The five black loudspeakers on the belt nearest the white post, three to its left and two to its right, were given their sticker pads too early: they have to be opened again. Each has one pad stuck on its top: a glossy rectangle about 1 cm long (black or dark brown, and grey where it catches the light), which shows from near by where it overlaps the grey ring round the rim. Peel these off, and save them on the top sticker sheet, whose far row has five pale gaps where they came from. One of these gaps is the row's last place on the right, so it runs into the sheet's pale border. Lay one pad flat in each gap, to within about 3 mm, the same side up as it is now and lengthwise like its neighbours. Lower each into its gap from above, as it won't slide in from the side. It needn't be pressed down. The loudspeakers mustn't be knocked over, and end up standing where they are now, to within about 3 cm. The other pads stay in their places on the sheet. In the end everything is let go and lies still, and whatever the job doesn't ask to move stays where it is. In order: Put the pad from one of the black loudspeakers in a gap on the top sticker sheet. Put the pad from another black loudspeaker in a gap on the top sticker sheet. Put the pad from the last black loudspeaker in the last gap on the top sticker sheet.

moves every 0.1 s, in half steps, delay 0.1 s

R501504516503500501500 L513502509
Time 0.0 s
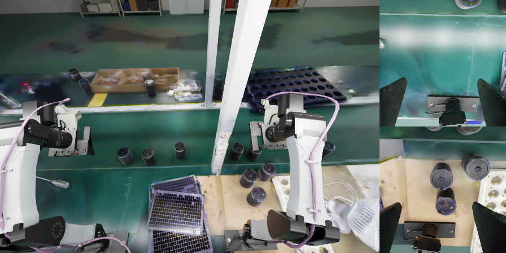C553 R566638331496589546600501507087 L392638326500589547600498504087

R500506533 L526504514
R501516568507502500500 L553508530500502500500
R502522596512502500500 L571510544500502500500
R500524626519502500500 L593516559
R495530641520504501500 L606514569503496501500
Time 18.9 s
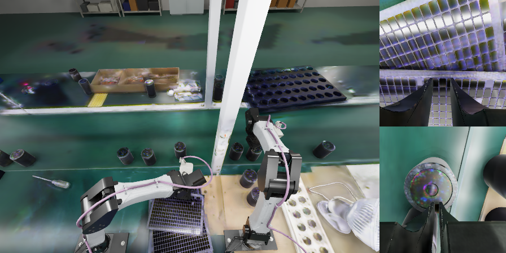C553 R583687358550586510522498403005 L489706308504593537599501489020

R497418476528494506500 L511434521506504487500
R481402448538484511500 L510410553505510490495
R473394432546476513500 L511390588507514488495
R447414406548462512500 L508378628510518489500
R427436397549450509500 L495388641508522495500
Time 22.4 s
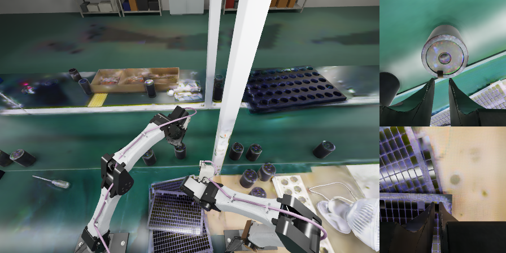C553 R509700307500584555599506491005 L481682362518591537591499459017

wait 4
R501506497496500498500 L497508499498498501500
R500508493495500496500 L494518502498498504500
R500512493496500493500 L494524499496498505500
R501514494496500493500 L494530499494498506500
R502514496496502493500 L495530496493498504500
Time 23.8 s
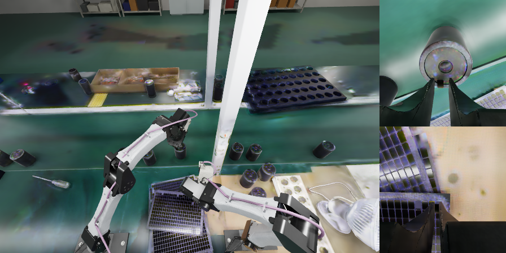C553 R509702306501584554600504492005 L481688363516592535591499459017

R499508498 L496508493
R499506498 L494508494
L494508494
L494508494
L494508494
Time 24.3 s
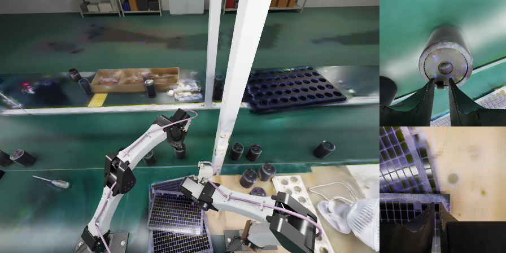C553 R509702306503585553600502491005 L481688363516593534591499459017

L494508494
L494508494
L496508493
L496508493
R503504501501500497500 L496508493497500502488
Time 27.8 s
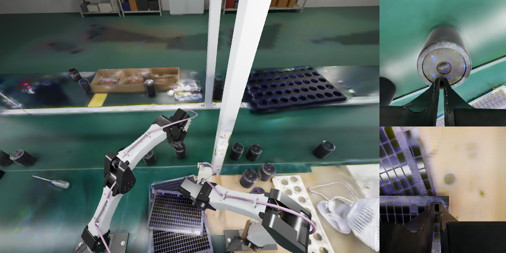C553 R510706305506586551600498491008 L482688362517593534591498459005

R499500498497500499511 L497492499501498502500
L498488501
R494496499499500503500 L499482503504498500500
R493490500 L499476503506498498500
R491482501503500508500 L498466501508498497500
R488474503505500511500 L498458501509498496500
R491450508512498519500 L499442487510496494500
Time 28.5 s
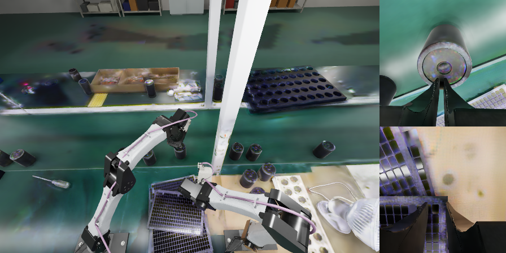C553 R510705305507586551600498491021 L481688362516593533591498459005

R497432509518496524500 L503426475512492492500
R526410514532492527495 L510424441513486491500
R556402521541490526495 L517424415512478490500
R596408535547494517500 L527440387511476488500
R625420550547502510500 L531462375511474488500
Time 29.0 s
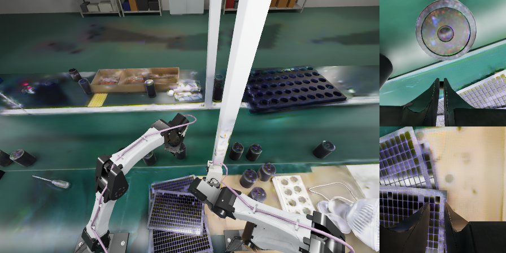C553 R515690306489575565598519495017 L479686351511594533594501465005

R641448564527508502500 L524490375510474489500
R638466571508508497500 L522508379509474487500
R618472576488498500500 L521518382511472484500
R596464579481486507500 L521518384513470480500
R574440600483476511500 L519514407513472480500
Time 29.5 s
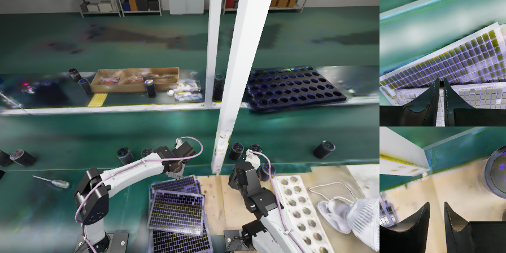C553 R548682321501569573594525475017 L481695322508594534597501476005

R564426614489472512500 L517512430512474482500
R552432628489466502500 L514506463510480486500
R545442640488464493500 L512500482508484490500
R522464652487458480500 L516486499510490489500
R506486658483458470500 L519480504510494489500
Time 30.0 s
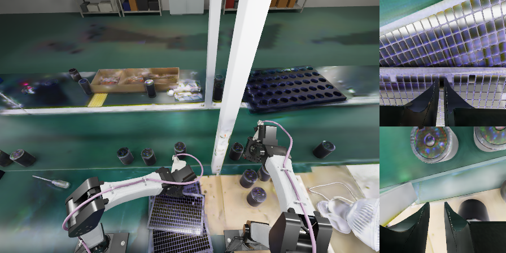C553 R562675346494582557595522479017 L480704309505593536599500487005

R489510631484462468500 L519478504508496490500
R477520608487466465500 L519476504508498490500
R485518569492476472500 L519474504508500490500
R493512552496484479500 L519474504508500490500
R503504531499490487500 L521474503508500490500
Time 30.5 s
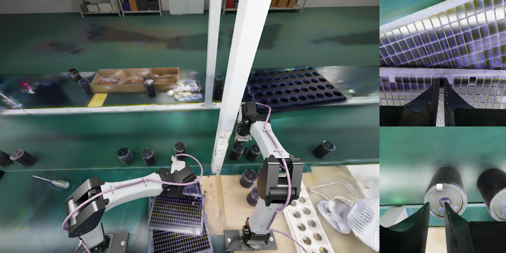C553 R558682368496591542600505498017 L480705309504593536599500489005

R503496524501494490500 L521474503508500490500
R504490517503496493500 L517474504506500491500
R501486516505496497500 L513476506505500492500
R501486516506496498500 L512480507506500494500
R500486514506496498500 L510486505
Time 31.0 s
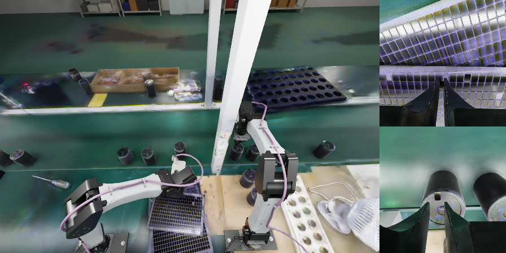C553 R558684369499592539600501500017 L481703309507592538599498489005

R500486514506496498500 L508492505
R501488513 L507492503
R499492510 L507494503
R499496506 L507494503
L504494502
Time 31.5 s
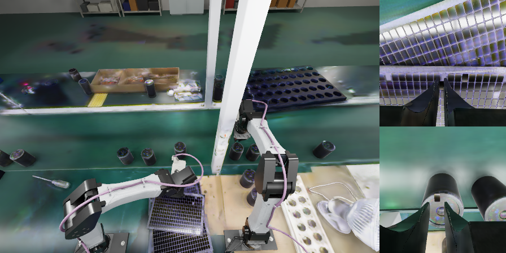C553 R558682370499591541600500502017 L482702309507592539599497489005

L503496501
hold
hold
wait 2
R500506500497500499500 L502504503498500501500
R500514500493498500500 L505506504497502502500
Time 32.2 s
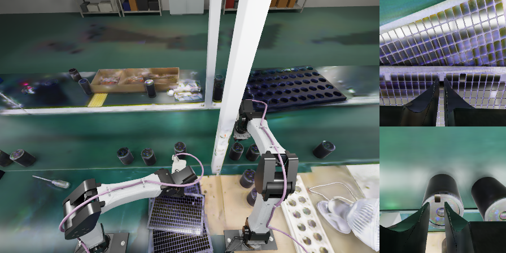C553 R558682371499591542600500502017 L482701309508591540599496489005

R501520497493500500500 L504510502
R500524493491500501500 L496522498495502508500
R501524490491500501500 L491528497494502509500
R501524490491500501500 L491528497494502509500
R501522490491500501500 L491528497494502509500
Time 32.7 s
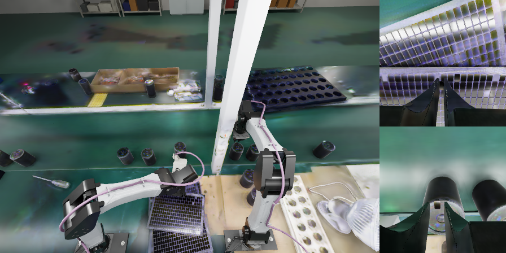C553 R558685372499592539600500502017 L484700310510591541599494489005

R501518490493500500500 L491528497494502509500
R501514490493500500500 L491528497494502509500
R501512490493500500500 L492524495494502509500
R501510490 L494514494496502505500
R502508492 L498506497
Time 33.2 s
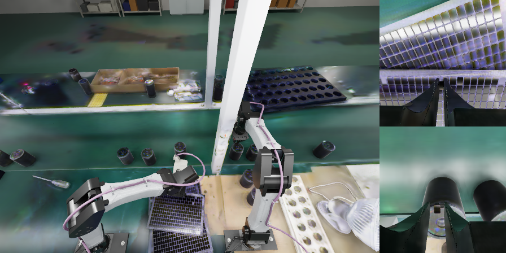C553 R558688372499593537600500502017 L483703310507592539599497488005

R501508490
R501508490 L498502497
R501508490
R501508490
R501508490
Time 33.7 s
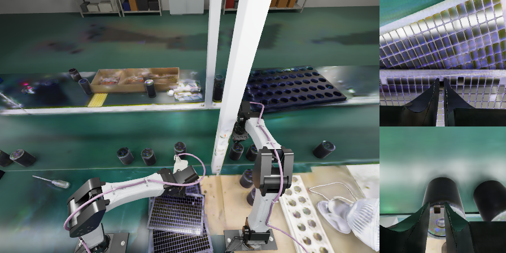C553 R558688372499593537600500502017 L483703310507592539599498487005

R500506493
R500506493
R500506496
R501506497
R501506497
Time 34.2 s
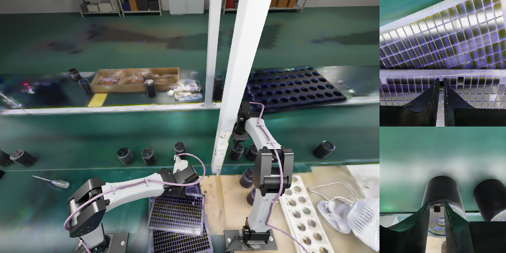C553 R558688371499593536600500502017 L483703309507592539599498487005

R501506497 L497502499
R501506497 L496502500
R501506497 L496502500
R501506497 L496502500
R501506497 L496502498
R501506497 L496502498
R501506497 L496502498
R501506497 L496502500
R501504497 L497502499
R501504497
R501504497
R499504498
R501504497
R501504497
R501504497500500500489 L498504501498498501500
R501506497500500500489 L496508500
R500506496498500501494 L496512500498498504500
R500506496 L494516502496498505500
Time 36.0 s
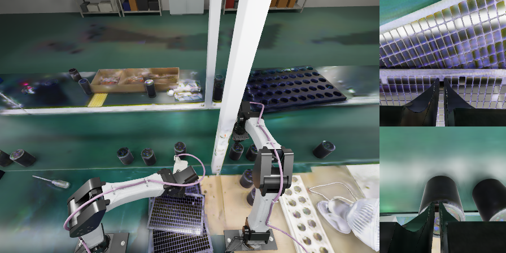C553 R559688371500593536600499502005 L483704309507592538599498487005

R498506497 L497516502
R500506496 L496518500497498507500
R500506496498500501507 L497514502
R500506496 L497514502
R500506496 L497514502
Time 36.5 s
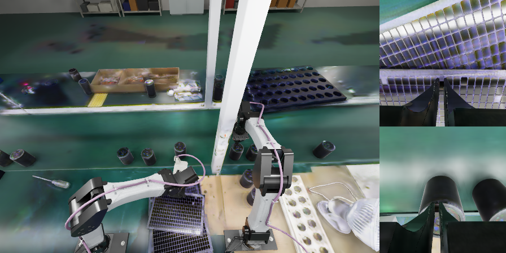C553 R559688371500593536600499502005 L483705309506593537599499487005

R500506496 L497514502
R500506496 L497514502
R500506496 L497514502
R500506496 L497512502
R500506496 L498512501
R500506496 L500506500
R500506496
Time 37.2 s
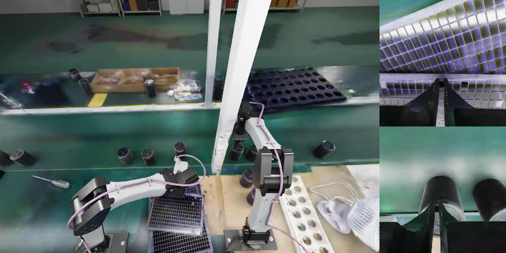C553 R559688371500593536600499502005 L482706309504593537599501488005

R500506496
R500502496 L501500502499498498517
R500496496501500502500 L501500502499498498517
R500492496 L502502499499500498512
R500488496503500501500 L506500498
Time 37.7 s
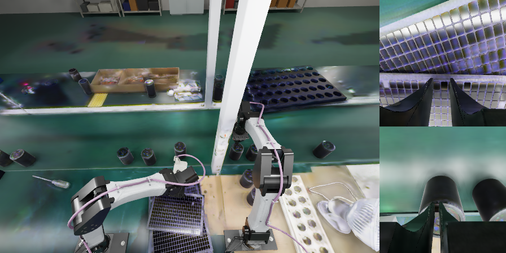C553 R559688371500593536600499502005 L481706309503593537599502488020

R499482498 L506496498
R499476498506500501500 L509492499501500494500
R499466498510500501500 L510484501503500493500
R500456500513500501500 L513474501503500491500
R507440486518506505500 L505456511506498487500
R517422475523512509500 L499436520508496483500
R528406447531526518500 L469418544508490483500
R538394430538538526500 L443404563507484486500
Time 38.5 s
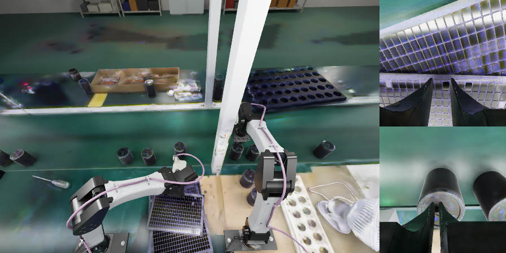C553 R559686366499593537600500501005 L480704311503593536600501490020

R528394403547548532500 L416404580507480488500
R510402386550552534500 L406406587506480491500
R477436375548546534500 L401404590509480492500
R454462380546540530500 L400402593512482492500
R426490393539526520500 L398404592517484494500
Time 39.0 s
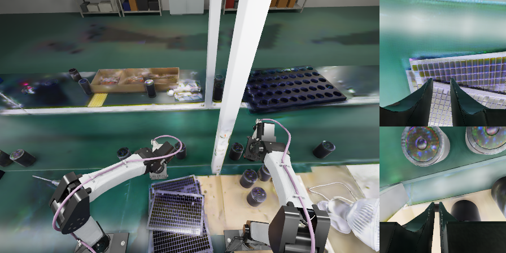C553 R563677341499582557595518475005 L458693326495594533599502510020

R406502406536514508500 L396406593520484494500
R397502421536498496500 L390410592520484494500
R401500431537492488500 L389414593523484495500
R400484441538486485500 L384426594523484495500
R397474447539482487500 L385440591520484494500
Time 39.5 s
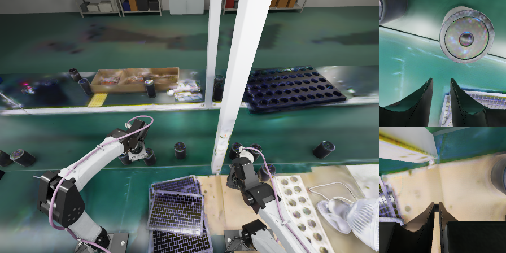C553 R538683317490572568597521492005 L432683345488592537596500530020

R396472460523488492500 L402462580516488495500
R393480467507496496500 L418484569512490497500
R388506489478512500500 L453500549506498498500
R376516506463524509500 L472502537503500498500
R398530516459532514500 L492494529506504498500
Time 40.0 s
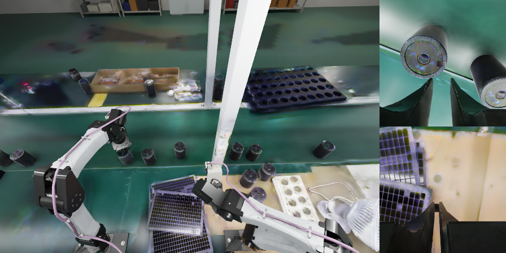C553 R515690305492578562599503510005 L413683357484592537591499542020

R414534510460530519500 L499486524508504497500
R438518511471526518500 L502478522511504498500
R452508514482522516500 L504474521512504497500
R462492515492516517500 L503472519513504499500
R469480518500512514500 L501472521513502499500
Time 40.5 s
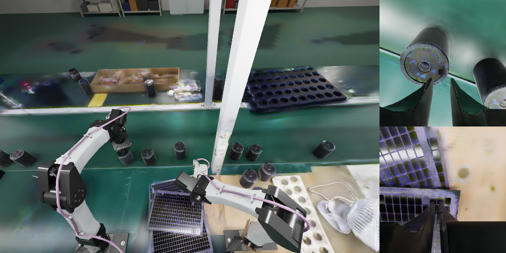C553 R506704304503592540600499496005 L412685358485593534591499541020

R471470521505510516500 L500472519512502500500
R470466524508508516500 L502472518512502500500
R471466526508508516500 L501474516511502498500
R473466525507508515500 L501480509509502499500
R475466523507506515500 L500484504
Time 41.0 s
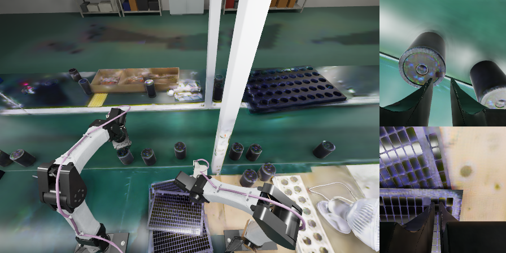C553 R505705304503593537600499494005 L412684360486592537591498540020

R479470519508506512500 L500486500
R488480510505504508500 L500486500
R491484508504502507500 L500488500
R496488505 L500492500
R496490505
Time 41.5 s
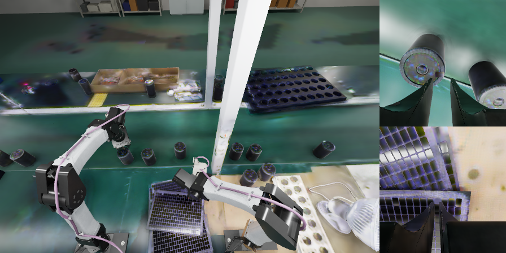C553 R502702306500592539600504491005 L412682360486591539592497540020

R498494504
hold
hold
hold
R499504498 L496510498496504500500
R499508498498500497500 L493518497494508502500
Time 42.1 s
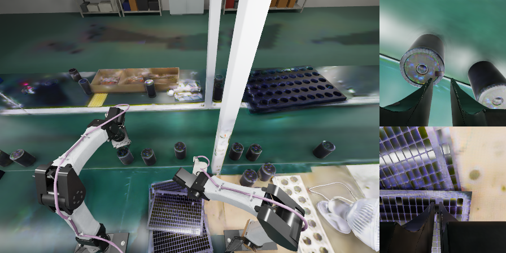C553 R502701307499592540599505491005 L412682360486591540592497540020

R499512498 L495524496491506501500
R501516497497500495500 L498532497489504502500
R502518496496500493500 L500538496488502500500
R502520496496500493500 L500542496487502501500
R502518496496500493500 L501546494487502501500
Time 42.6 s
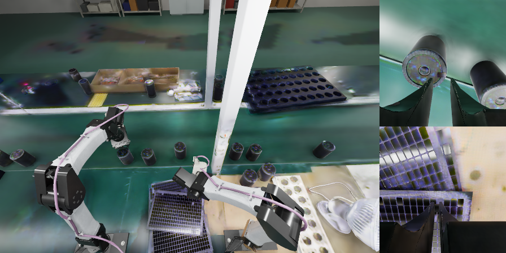C553 R502701307499592540599505491005 L411682360487591540593497537020

R502516496497500495500 L501548494485500503500
R502514496 L501546494487500501500
R502514496 L501544494487500501500
R502512496 L501540494487500501500
R501508497 L501538494488500500500
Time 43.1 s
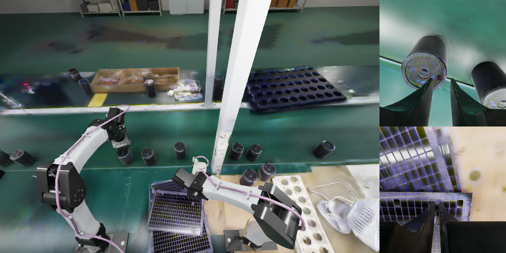C553 R502703307501592539600503490005 L411684360487591538593498537020

L501538494488500500500
L501534494489500502500
L501534494489500502500
L501528494491500501500
L501518494494500502500
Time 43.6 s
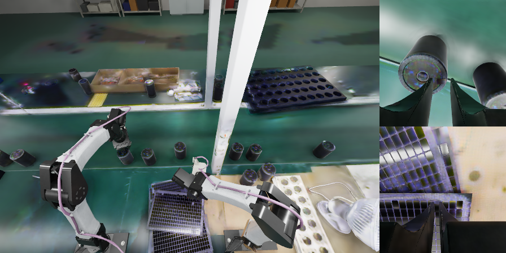C553 R502703307502592538599502490005 L411687360487593535593499537020

L500508496
L500506496
L500506496
L500504496
L500504496
L500504496
L500504496
L500504496
L498504497
L498502497
L498504497
L499502498
hold
hold
L498502497
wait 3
R502504499499498498500 L499502498500500500487
R502508496498498497500 L499502498500500500487
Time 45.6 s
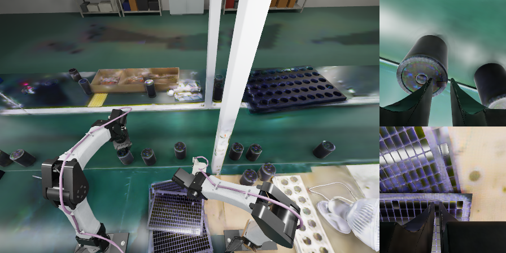C553 R502703307502592538599502490005 L411688360486593534593500537018

R504512495497498495500 L503504498499500498492
R504514495497498495500 L499504498
R504512495497498495500 L499504498
R504510495 L499504498
R504506495 L499504498
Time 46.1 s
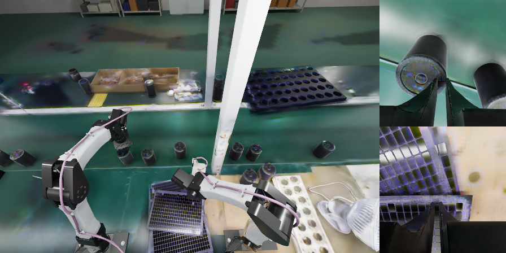C553 R503705306504593537599500490005 L412688360486593534593500537009

R504506495498498497500 L499504498
R504506495 L499504498
R502506496 L499504498
R502504496 L499504498
R502502496 L499504498
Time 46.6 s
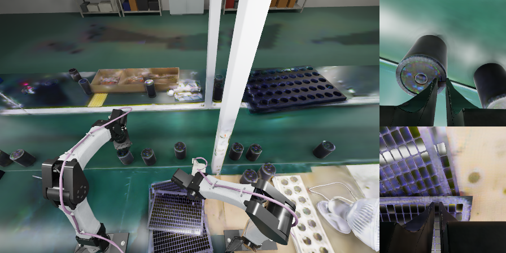C553 R503706306505593537599499490005 L412688360486593534593500537009

R502502496 L499504498
R502502496 L499504498
R502502496 L499504498
R502502496 L499504498
R502502496 L499504498
L499504498
L499504498
L499504498
L499504498
R502502499499500498517 L499498498
R502502499499500498517 L499494498502500499500
R500500500500500500511 L498490501
R499500498 L499486498504500500500
R499496498 L499480498
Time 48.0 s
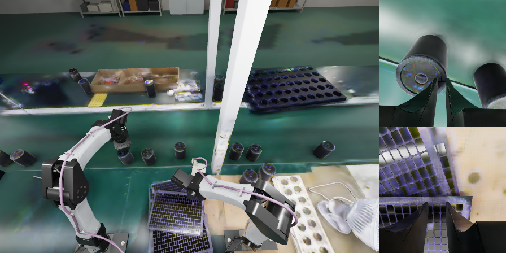C553 R503706306505593537599499490021 L412688360486593534593500537009

R497492499502500503500 L499474498506500498500
R494484502504500507500 L498464501511500498500
R491474504506500510500 L498454501513500499500
R495454503510498512500 L509442492516512499500
R495436503514498515500 L520430487518524498500
R521416499523494506500 L540426477516546499500
R543406494528490496500 L560430468514564500500
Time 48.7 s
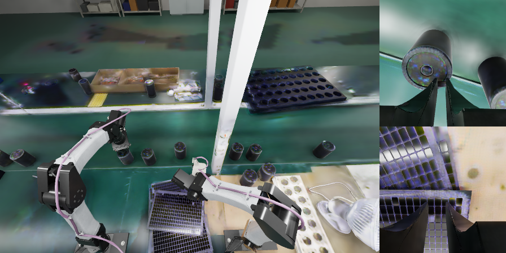C553 R503701305502592539600501492021 L411685357487592536594501533009

R569396496532494494500 L582448454510582501500
R587394501533500496500 L590460444507594500500
R582406509529506500500 L596472438508600497500
R572422513524510504500 L601478435509602496500
R556444516517510504500 L609488430510604494500
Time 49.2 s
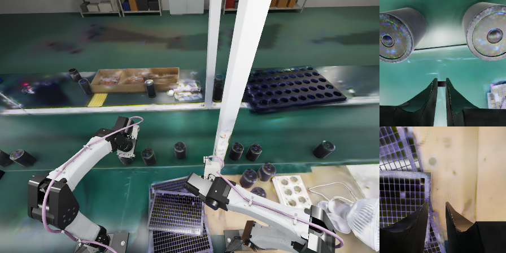C553 R517683301505586552600497495021 L426683344502593536598504483009

R544454517511508502500 L616496425508604490500
R527464516508506502500 L617504423509604487500
R514468515509504503500 L616508425510602486500
R504470514509502506500 L611506429512602485500
R504470514510502508500 L606502432514602484500
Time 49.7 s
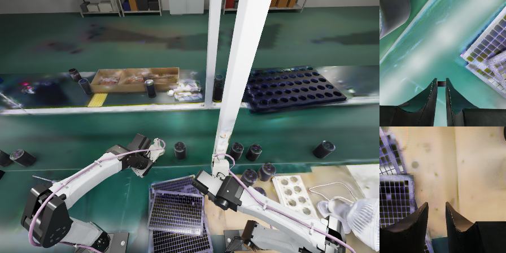C553 R524679302508584553600495492021 L446691325522595524568502427009

R501472513510504508500 L599502436514602481500
R501472513510504508500 L596502438516602480500
R500474512509504506500 L585502448513590480500
R500474512509504506500 L575504454511578481500
R500480512507504507500 L559504469506558484500
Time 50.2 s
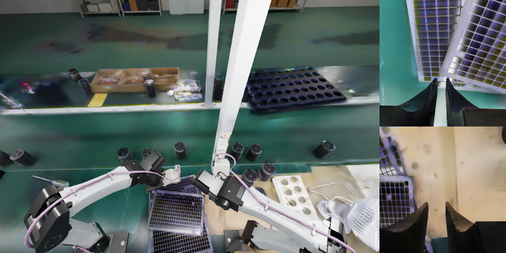C553 R525678302508584554600496492021 L460699310535594508514503401009

R502488506505502504500 L547510477501544487500
R500494504 L537506488500530488500
R498496501 L531502492498520489500
R498498501 L529490498500514488500
L531484499500510486500
